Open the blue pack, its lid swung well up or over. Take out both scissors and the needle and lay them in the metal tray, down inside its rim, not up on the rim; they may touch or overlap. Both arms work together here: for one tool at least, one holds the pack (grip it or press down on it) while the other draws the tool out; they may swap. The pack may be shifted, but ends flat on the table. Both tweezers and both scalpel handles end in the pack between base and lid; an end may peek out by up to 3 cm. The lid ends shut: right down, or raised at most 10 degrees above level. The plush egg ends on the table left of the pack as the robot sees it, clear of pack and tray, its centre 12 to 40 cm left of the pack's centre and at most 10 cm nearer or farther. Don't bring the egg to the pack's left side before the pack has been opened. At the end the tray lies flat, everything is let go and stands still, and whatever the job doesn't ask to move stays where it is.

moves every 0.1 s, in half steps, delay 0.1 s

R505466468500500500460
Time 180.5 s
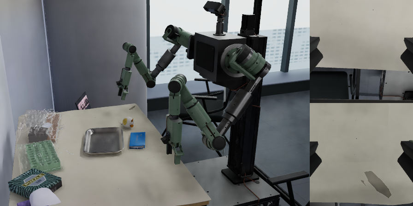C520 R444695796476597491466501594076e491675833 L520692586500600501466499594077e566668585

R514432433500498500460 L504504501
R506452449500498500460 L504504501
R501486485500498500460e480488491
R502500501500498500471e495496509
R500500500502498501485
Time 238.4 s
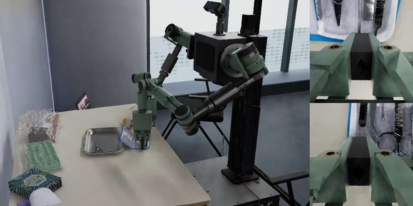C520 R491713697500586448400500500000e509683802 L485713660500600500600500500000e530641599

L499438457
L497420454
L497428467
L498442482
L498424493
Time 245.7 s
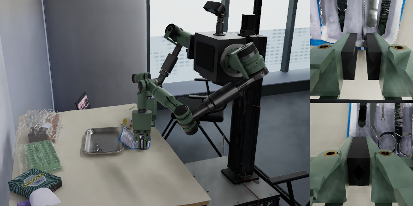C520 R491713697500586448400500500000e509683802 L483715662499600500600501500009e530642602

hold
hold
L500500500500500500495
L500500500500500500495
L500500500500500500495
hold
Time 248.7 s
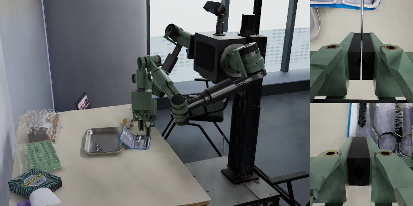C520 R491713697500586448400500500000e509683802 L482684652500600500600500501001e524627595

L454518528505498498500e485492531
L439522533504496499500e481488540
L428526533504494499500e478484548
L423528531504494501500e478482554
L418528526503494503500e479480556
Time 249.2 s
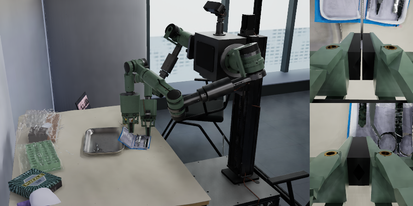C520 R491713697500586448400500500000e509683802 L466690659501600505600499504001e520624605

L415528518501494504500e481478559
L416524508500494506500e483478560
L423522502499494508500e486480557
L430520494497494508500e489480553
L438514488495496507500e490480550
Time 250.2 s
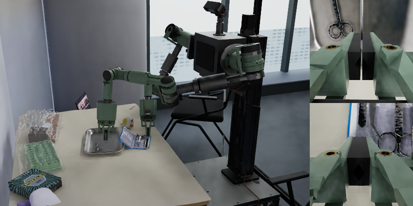C520 R491713697500586448400500500000e509683802 L436699658492600502599508512001e515617627

hold
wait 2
L499530502e505514510
L499588502e511536534
L502600501e514540539
L506554500e508522520
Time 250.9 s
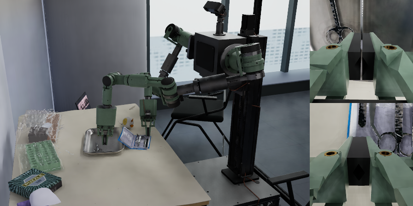C520 R491713697500586448400500500000e509683802 L436713658492600502599508512001e516619631

L501512503
hold
hold
hold
hold
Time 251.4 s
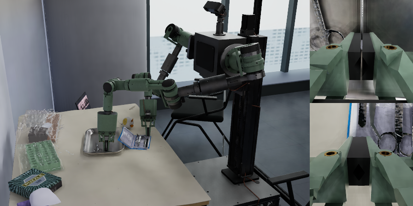C520 R491713697500586448400500500000e509683802 L436714658492600502599508512001e517622633

L500500500497500501513
L500500500499500502513
L501500498500500500511
hold
hold
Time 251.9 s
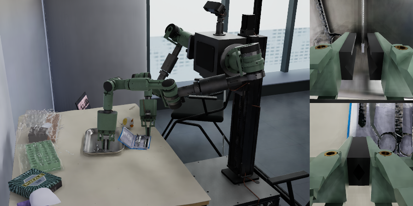C520 R491713697500586448400500500000e509683802 L436714658491600502599509512012e517621633

hold
hold
L502474501
L502450501
L524436468
L546428438
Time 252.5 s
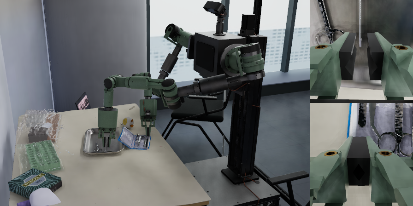C520 R491713697500586448400500500000e509683802 L438704658490600502599509511012e517620624

L552426417
L554430422
L555428426
L555428426
L555428426
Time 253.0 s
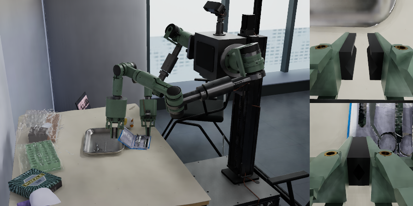C520 R491713697500586448400500500000e509683802 L453685638490600501599509511012e522619595

L556428427
L556428429
L554426428
L554426428
L554426428
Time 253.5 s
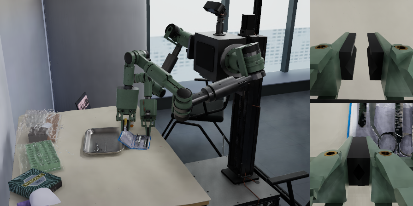C520 R491713697500586448400500500000e509683802 L468667620491600501599508512012e529615577

L530458458
L507488488
hold
hold
hold
R500488500515500499500
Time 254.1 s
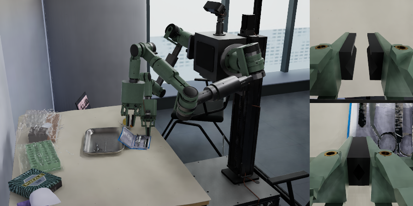C520 R491713697500586448400500500000e507681799 L472660614490600501599509512012e533611570

R501474498530500500500
R488468504536500500514
R473462503533500502507
R465462509533500502508
R459464513535500502500e437426428
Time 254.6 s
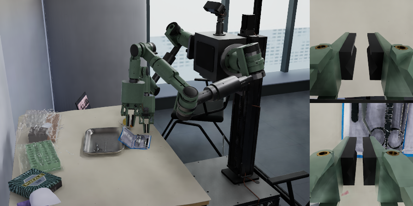C520 R487707700501597478400501500006e497670780 L472660614490600501599509512012e533611570

R464464510535500502505e444422431
R467464509533500502505
R483478505519500501505
R496492499
hold
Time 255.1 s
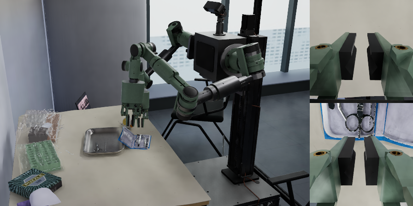C520 R480700701500600499400500501009e488656767 L472660614491600501599509512012e533611570

hold
hold
R500522500e504510508
R499562504500504500500e513528522
R500572506500506500500e518532526
R501540504e510518512
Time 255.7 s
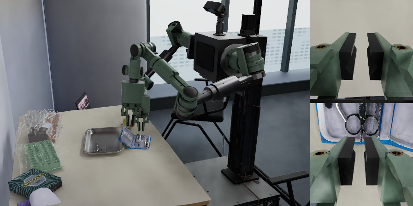C520 R481710702500600500400500502010e489659769 L472660614491600501599509512012e533611570

R499510502
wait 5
R498502499
R498504499
R496504499
R496504499501500498500
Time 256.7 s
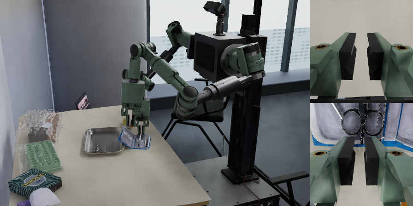C520 R481712702500600500400500503010e490661771 L472660614491600501599509512012e533611570

hold
R498502499
R500504500
R500506500
R500504500
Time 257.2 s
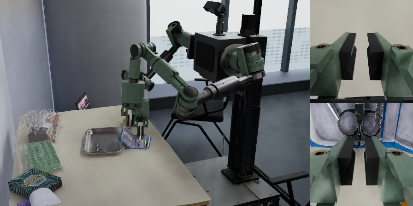C520 R480713702501600500400501503010e490661771 L472660614491600501599509512012e533611570

R500504500
R500504500
R500504500
R500504500
R500504500
R500500500
R500500500
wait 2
R500500500
R500498500
R500498500500500500495
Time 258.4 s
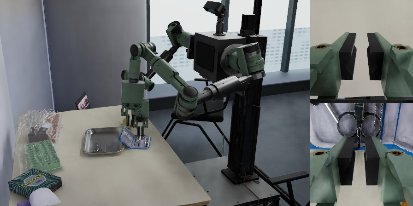C520 R480713702501600499400501503010e490661771 L472660614491600501599509512012e533611570

R500500500500500500495
R500500500500500500495
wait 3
R501492498
R500484494
R504484484
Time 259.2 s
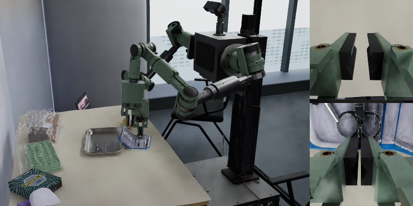C520 R480713702501600500400501503002e490661770 L472660614491600501599509512012e533611570

R508486479
R510488478
R509494476
R508500473
R510504474
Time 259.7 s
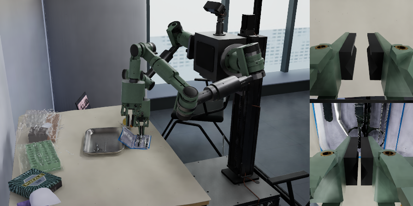C520 R482711696501600500400501503002e491658766 L472660614491600501599509512012e533611570

R510504474
R508502479
R502504490
R501510498
R500508500500500500509
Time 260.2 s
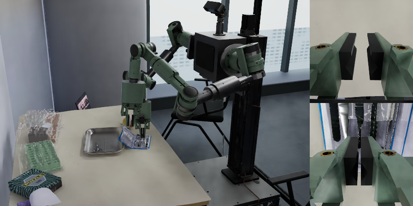C520 R483712692501600500400501503002e492656762 L472660614491600501599509512012e533611570

R500502500500500500509
R500500500500500500507
hold
hold
hold
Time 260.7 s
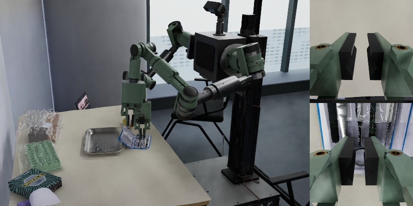C520 R483712692501600500400501503009e492656763 L472660614491600501599509512012e533611570

hold
R496464518500500500540
R489428536500500500540
R489452526500500500538
R495488507500500500519
R498498499500500500508
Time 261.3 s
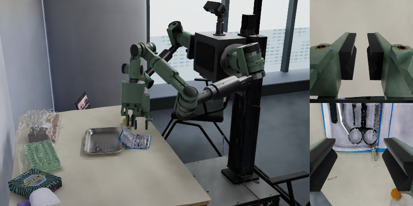C520 R481703696500600500400500503054e489655764 L472660614491600501599509512012e533611570

hold
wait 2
R499522504500502500500e505512510
R494566511499506502500e512532526
R495576513e514536531
R497540509e507518515
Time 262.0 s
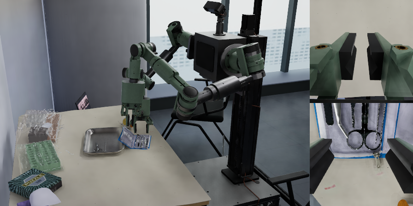C520 R482713698501600500400501505055e491658766 L472660614491600501599509512012e533611570

R499508502
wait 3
R497502501
R497504501
R498504499500502500500
R498504499
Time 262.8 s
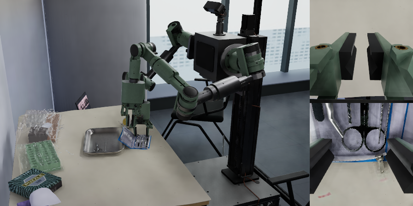C520 R481715698500600500400500505055e492660768 L472660614491600501599509512012e533611570

R497504501
R500504500
R500504500
R500506500
R500506500
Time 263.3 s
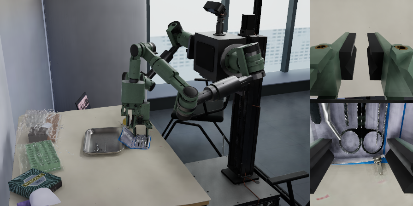C520 R481715698500600499400500506055e492660768 L472660614491600501599509512012e533611570

R500506500
R500504500
R500504500e490496503
R499504502e490496503
R500500500
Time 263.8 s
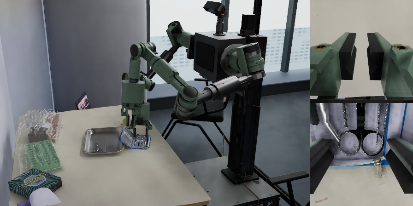C520 R480716698500600499400500506056e491660769 L472660614491600501599509512012e533611570

R500500500
R499500502
R499498502
hold
R498496499
R496496499
R498496499500500500495
R500498500500500500495
R500500500500500500495
R500500500500500500490
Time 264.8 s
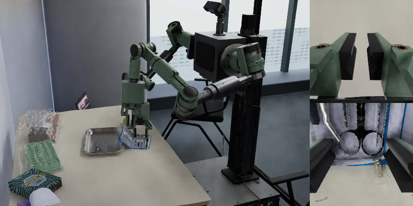C520 R480716698500600499400500506051e491660769 L472660614491600501599509512012e533611570

R500500500500500500490
R500500500500500500490
R500500500500500500490
R500500500500500500495
R500500500500500500495
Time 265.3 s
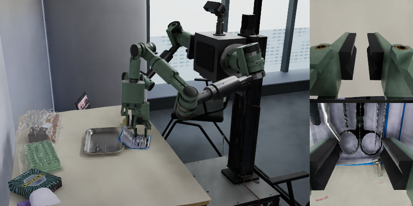C520 R480715698500600499400500506044e490660769 L472660614491600501599509512012e533611570

R500500500500500500495
R500500500500500500505
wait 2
R499498508
R499494519
R501492526
R501492526
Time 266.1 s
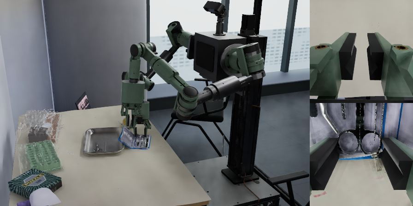C520 R480715701499600499400499506044e490660770 L472660614491600501599509512012e533611570

R500478523
R499464525
R501438515
R500420506
R498428499
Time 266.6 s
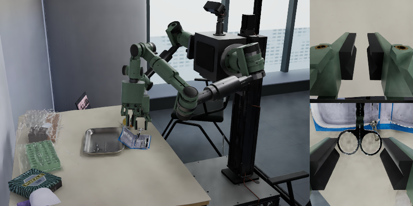C520 R480703707500600500400500506044e487659771 L472660614491600501599509512012e533611570

R498442499
R500446500
R500446500
R500470500
R501492498
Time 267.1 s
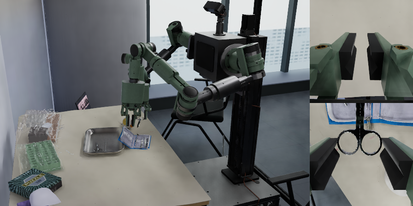C520 R480690706499600500400499506044e484653767 L472660614491600501599509512012e533611570

hold
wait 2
R491500495e498498499
R468502484498500499500e494492498
R438506471494498500500e491488497
R409512465493498502500e487482495
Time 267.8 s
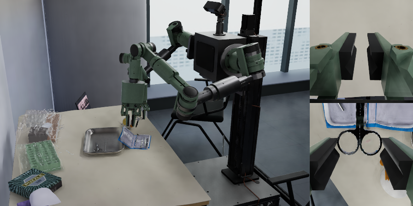C520 R474691703501600498400501505044e483651766 L472660614491600501599509512012e533611570

R386518467493496502500e483476494
R375524474495494502500e481472493
R373530486499492504500e479470492
R382534497501490504500e481470493
R396534505501488504500e482474496
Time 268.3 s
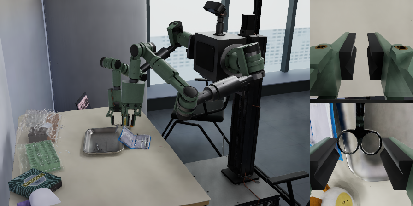C520 R443698698498600495400498496044e478645764 L472660614491600501599509512012e533611570

R416532510501488504500e486478497
R440528512501490503500e490484498
R467518509502494501500e494490498
R486506503e496494499
hold
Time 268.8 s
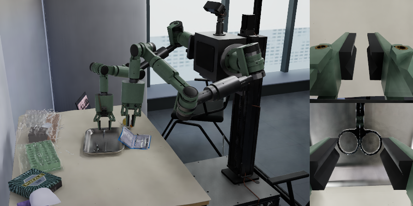C520 R429705700497600496401496489044e476641764 L472660614491600501599509512012e533611570

hold
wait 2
R501522498e504508501
R500566500e511522506
R500574500e512524507
R503542503e508514503
